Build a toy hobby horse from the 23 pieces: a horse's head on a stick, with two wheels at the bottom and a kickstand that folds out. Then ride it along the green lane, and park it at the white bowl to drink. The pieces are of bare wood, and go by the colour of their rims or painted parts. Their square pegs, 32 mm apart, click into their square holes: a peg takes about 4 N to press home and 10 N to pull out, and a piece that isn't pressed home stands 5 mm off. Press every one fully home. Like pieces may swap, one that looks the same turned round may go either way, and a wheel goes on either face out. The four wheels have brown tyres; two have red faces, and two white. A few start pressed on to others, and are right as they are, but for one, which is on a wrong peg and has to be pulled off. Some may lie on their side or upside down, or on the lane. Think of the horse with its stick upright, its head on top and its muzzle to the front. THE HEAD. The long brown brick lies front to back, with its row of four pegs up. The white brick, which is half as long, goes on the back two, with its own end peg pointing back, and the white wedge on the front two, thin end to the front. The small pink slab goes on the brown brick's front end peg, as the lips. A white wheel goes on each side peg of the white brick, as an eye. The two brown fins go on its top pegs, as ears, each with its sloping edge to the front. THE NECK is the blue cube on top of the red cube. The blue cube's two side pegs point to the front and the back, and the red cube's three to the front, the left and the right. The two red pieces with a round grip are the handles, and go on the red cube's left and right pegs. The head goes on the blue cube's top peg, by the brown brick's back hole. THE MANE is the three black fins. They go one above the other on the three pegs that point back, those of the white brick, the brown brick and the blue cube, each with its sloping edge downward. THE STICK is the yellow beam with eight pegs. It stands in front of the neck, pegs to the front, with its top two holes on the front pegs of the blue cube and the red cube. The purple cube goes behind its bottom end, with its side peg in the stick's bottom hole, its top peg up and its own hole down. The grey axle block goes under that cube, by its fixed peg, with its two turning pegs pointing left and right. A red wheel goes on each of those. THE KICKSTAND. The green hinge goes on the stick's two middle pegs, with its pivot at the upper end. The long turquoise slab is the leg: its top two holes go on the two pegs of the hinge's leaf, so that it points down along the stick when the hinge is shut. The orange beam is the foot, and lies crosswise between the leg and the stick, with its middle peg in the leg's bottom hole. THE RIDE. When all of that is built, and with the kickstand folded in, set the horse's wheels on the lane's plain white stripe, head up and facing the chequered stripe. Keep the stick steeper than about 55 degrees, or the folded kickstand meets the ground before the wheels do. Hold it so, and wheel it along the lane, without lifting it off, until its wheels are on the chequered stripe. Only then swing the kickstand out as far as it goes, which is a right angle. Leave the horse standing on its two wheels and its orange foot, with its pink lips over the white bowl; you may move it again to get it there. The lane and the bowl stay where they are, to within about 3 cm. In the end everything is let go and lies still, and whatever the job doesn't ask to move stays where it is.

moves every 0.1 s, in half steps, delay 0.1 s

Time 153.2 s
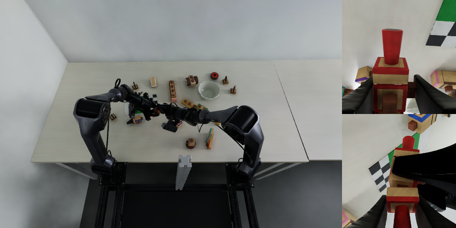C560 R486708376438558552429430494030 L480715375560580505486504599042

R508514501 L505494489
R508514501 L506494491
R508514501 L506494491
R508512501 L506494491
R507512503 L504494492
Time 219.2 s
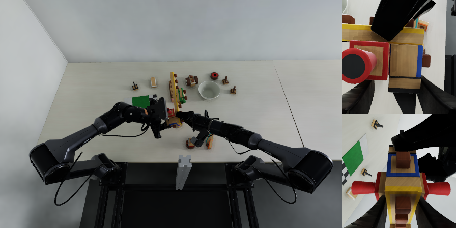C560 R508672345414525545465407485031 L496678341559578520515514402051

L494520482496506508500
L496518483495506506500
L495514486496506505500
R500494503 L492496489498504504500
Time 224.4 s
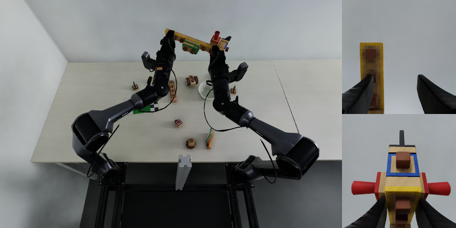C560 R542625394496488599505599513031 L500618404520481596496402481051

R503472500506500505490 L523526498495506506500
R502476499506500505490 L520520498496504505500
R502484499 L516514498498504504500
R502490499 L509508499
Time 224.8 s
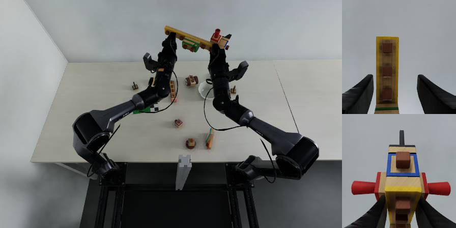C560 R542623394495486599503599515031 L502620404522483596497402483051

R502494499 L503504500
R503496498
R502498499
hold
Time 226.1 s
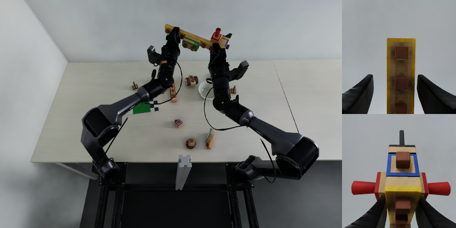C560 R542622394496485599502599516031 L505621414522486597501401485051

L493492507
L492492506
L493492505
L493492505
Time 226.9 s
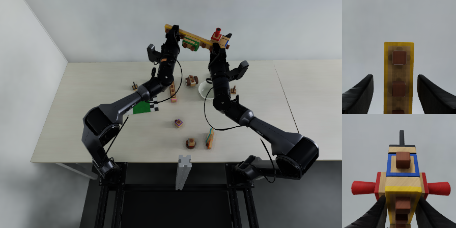C560 R542622394496485599502599516031 L505620415521486597500401486051

hold
L498498501500500500460
L498498501500500500460
L500498500500500500464
L500502500500500500470
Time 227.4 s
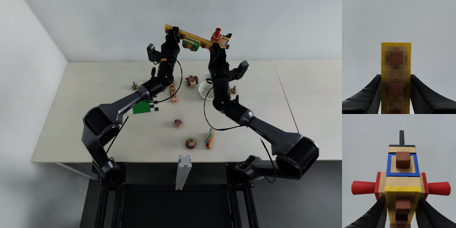C560 R542622394496485599503599515031 L505620415521486597500401485031

L500502500500500500470
L500502500499500498470
R502500499500500500520
R500500500500500500520
R500500500500500500516
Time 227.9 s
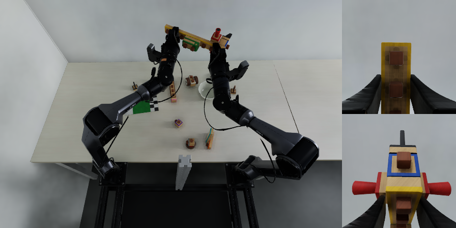C560 R542622394496484599502599516041 L505620415521486597500401486031

R497506502 L497496500
R497508502 L497496500
R498506501 L499496498
R498506501 L499496498
R499508488 L497496500
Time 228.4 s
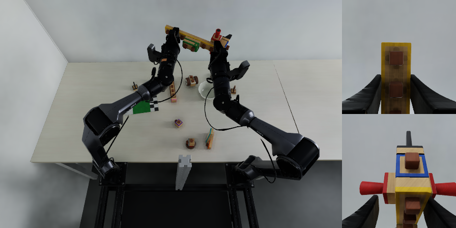C560 R542621394496483599501599517050 L505621415521487597501401486031

R501510477 L497496500
R500518451499500496500
R497528431497500492500
R464562452496492463500
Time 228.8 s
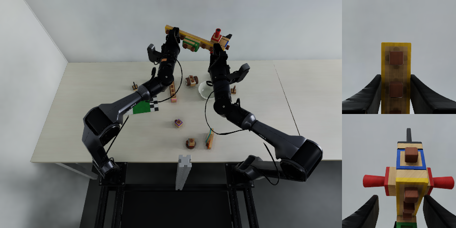C560 R541621387494482598503598518050 L505621415521487597500401486031

R432594484495484437500
R410626505491474418500
R397644510490470409500
R399662503487464406500
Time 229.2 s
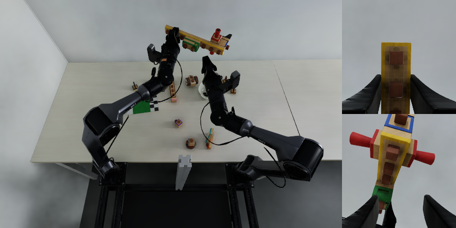C560 R532633384481487597532593518050 L505621415521487597500401486031

R409670496488464408500
R424676483486462412500
R437678476486462414500
R454682466485462417500
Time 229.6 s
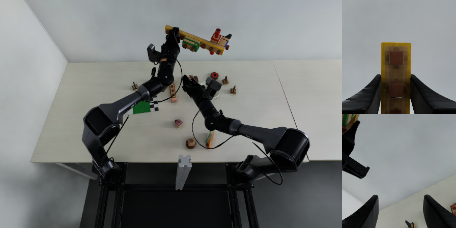C560 R516659382459507591568568526050 L505621415521487597500401486031

R465684458484460418500
R483684448483458421500
R494682440483458424500
R509676433482458427500
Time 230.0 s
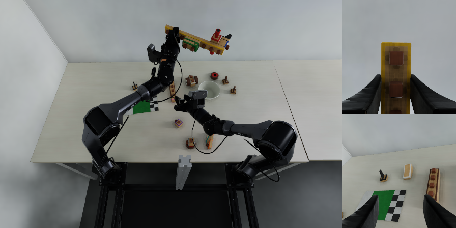C560 R510686375447534578584536541050 L505621415521487597500401486031

R520670427482458430500
R528650429483462438500
R533630432482466447500
R534600444485474459500
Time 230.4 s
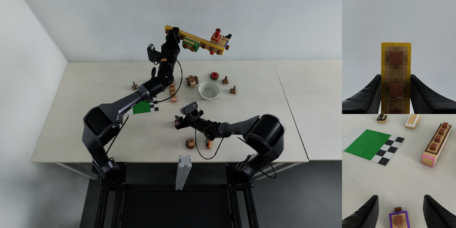C560 R512712363447561559578507562050 L505621415521487597500401486031

R534580454487480468500
R528554470491488480500
R522536482492496489500
R519524489493502493500
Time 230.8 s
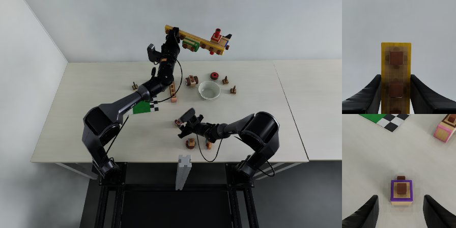C560 R514719358449568552571500570050 L505621415521487597500401486031

R519520492494504495500
R519520492494504495500
R519520492494504495500
R515518494495504496500
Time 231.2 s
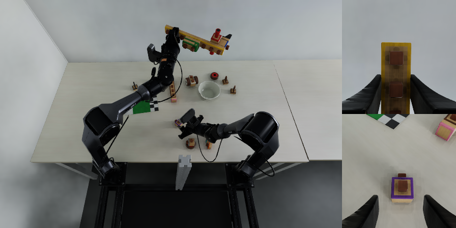C560 R515720357449569551571500570050 L505621415521487597500401486031

R510512497496504498500
R506506498
hold
hold
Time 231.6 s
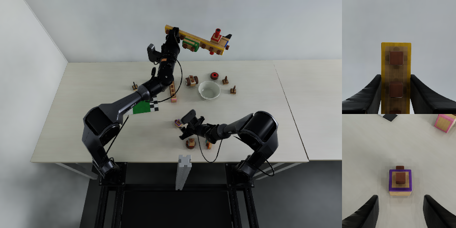C560 R516722357451571551572500569050 L505621415521487597500401486031

hold
R490508510
R481518521
R470524531
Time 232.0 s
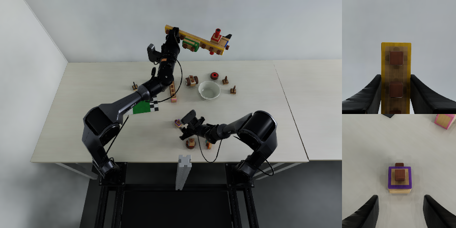C560 R517725357453573549572500569050 L505621415521487597500401486031

R462522539505500507500
R463518538506500508500
R465514534506498508500
R470506526505498507500
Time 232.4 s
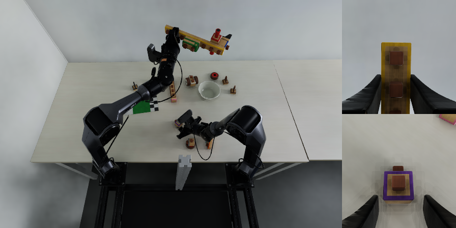C560 R513731361453573550573500569050 L505621415521487597500401486031

R473502521505498507500
R480496517503500505500
R482490513503500505500
R485488510503500505500
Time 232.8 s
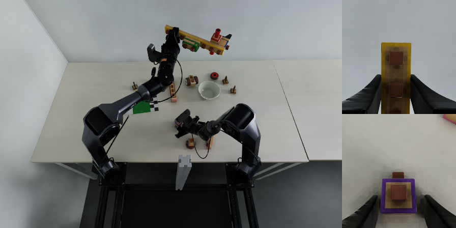C560 R511732363452572550572500569050 L505621415521486597500401486031

R487490509
R489490508
R487490506
R489492505
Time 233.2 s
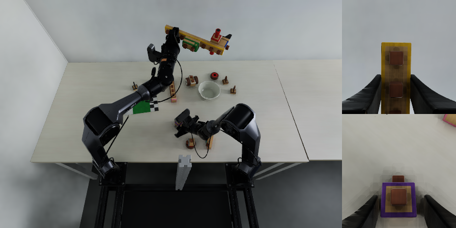C560 R511732363452572550572500569050 L505621415521486597500401486031

R492494503
R494494502
R496498501
hold
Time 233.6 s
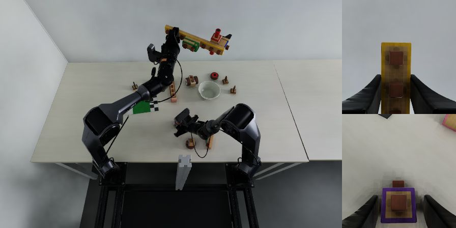C560 R510731364451571551573500569050 L505621415521486597500401486031

hold
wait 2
R502500499500500500460
R502500499500500500460
R502500499500500500465
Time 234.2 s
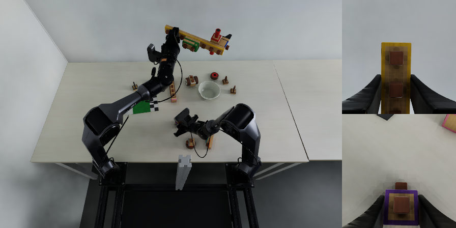C560 R510731364451571551573500569031 L505621415521486597500401486031

R502500499500500500470
R502500499500500500470
R500500500500500500470
R502488499
R503478500
R503450500 L499494498
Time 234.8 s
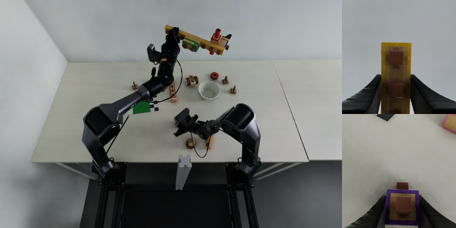C560 R509730364451570551573500569031 L505621415521486597500401486031

R503426500502498499490 L499490498502502499490
R505410521514492500490 L501454487501514492490
R507402541527486503490 L504422478502524486490
R514388558544478503490 L512410457498540484490
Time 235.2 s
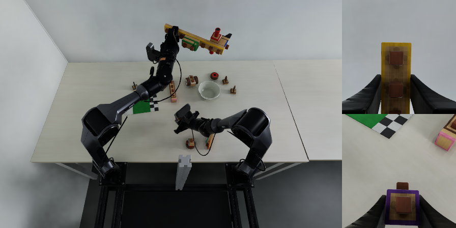C560 R510717367448567554571498571031 L504616414525485596498401486031

R519374565557472504490 L518412443495550486490
R521360557566466503490 L530468428484560494490
R524352544570462502490 L539522416475564503490
R527362520570460495490 L542568404467566509490
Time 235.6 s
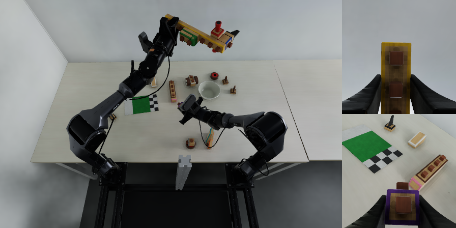C560 R513697377437546562559476577031 L506605403550488586489401492031

R530376504567460491490 L544592396462566512490
R530398484560462487490 L537594386464566511490
R531414471554462483490 L529586379463562507490
R529438462545466480490 L525590387462556505490
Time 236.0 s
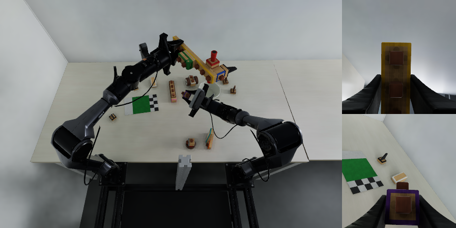C560 R517679378426529561543450575031 L510618388574506567497401512031

R529454458539470479490 L525598397459550505490
R527470459532474480490 L522616413455544505490
R525480460527478479490 L520626424450538506490
R522490462521480481490 L515626431449534504490
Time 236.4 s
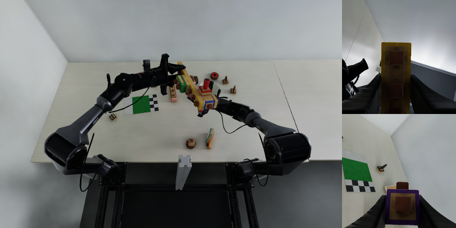C560 R522671372418524552522430568031 L512638370588524541510406534031

R522496465517482483490 L513624435449530504490
R512498469514486485490 L510614441451526503490
R503496473512488486490 L508602445452522502490
R491494480509494491490 L508566463466514500490
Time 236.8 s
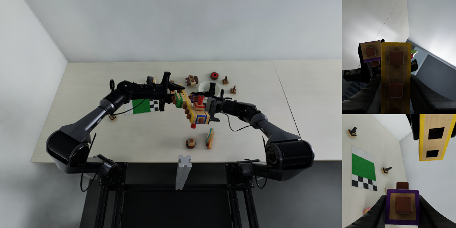C560 R523670367415527545509423563031 L511656361590536522520418553031

R482494488505498494490 L507534475476510497490
R481494494 L508512487484506494490
R487494502 L507506490488504494490
R495492506 L509506491488504494490
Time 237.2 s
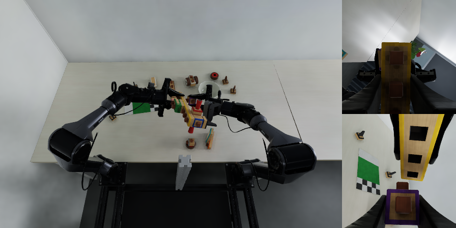C560 R520670363414529542504421562031 L511660359591538518522421557031

R501492509501506502490 L509506491488504494490
R504492509501506502490 L509504491489504495490
R504492509503506500490 L509506491489504495490
R504494509 L507504493492504496490
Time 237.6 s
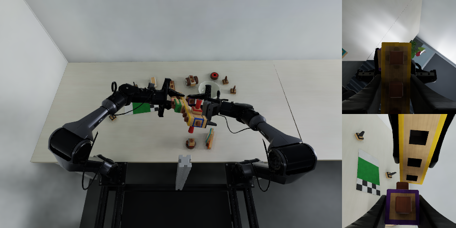C560 R519669364414528543505422562031 L512660359591538517521422559031

R505494511 L505502494495502496490
R505494507 L502500496
R502496503
R501496502
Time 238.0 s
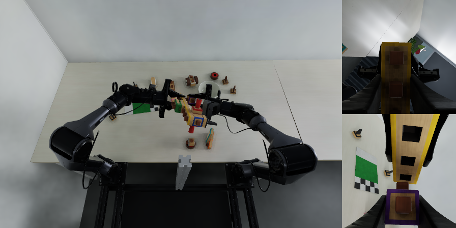C560 R520669365415528545507421561031 L512661358592537515520423561031

hold
hold
hold
R492500499499498496490
R485502496499498491490
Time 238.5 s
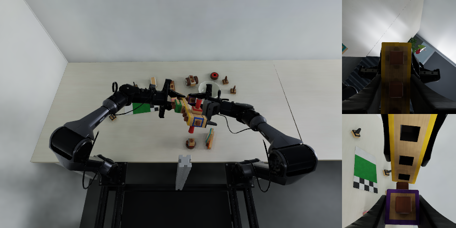C560 R520668365416528546506421561031 L512661358592537515521423560031

R483502497498498494490
R486504498 L502500499
R492504499 L503500498
R494502499 L503500498500502500490
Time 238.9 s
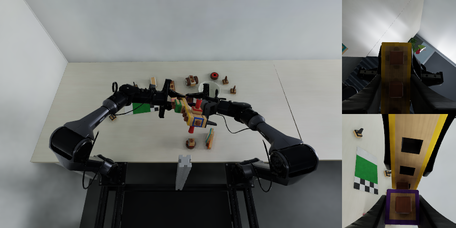C560 R517668365416531545503420560031 L512661358592537515521423561031

R494502499 L503500498
R493500497 L503500498
R496500501 L504498495
R495498503 L504498495
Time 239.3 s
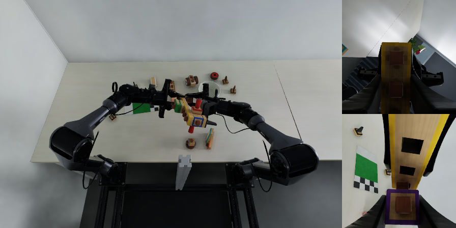C560 R517668365417531545503420560031 L512661358592537515521423561031

R496498508 L505500494497502500490
R496496512 L506500491
R496496515 L506500488497504500490
R496496515 L507500485497506500490
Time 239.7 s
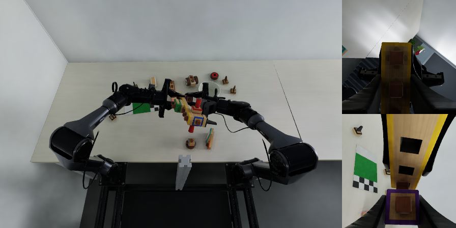C560 R517668366417532545503420560031 L512661359592537516520423561031

R495496511 L507500483497506500490
R496496505 L507500483497506500490
R498496504 L507502485497506500490
R499496506 L507502485497506500490
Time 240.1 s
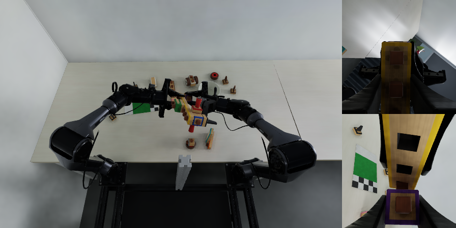C560 R517668367416532544502420560031 L512661359592536516520423561031

R499496506 L506502484498506501490
R499496506 L507502485498506501490
R501498504 L505502487498506501490
R501498504 L505502487
R501498504 L505500487
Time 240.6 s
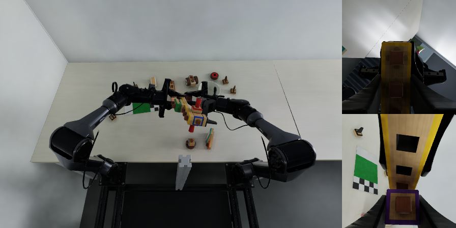C560 R516668367416532544502421561031 L512661359592537516520423561031

R501496504 L506500488
R501496504 L506500488
R502496503 L506500488
R502498503 L506500488
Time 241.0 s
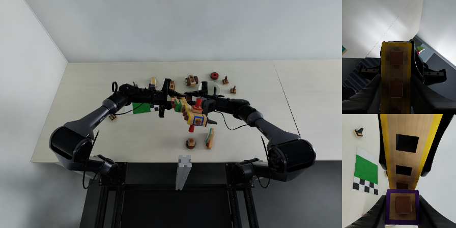C560 R516668367416532543502421562031 L512661359592537516520423561031

R498496504498504501490 L505502489
R494494502498506501490 L504502492499504498490
R493494497498512504490 L506502491
R495494496496518505490 L506500491
R491494491496520505490 L508498487
R489492488496520505490 L508498487499506498490
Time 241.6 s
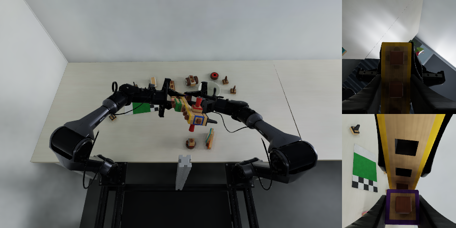C560 R516669367419532548506422562031 L512661360591537517519423561031

R481486484497514507490 L512498482499508498490
R475482479499510508490 L514498478498510497490
R473478475502498513490 L516500471498512497490
R471474474506486515490 L520500466496514498490
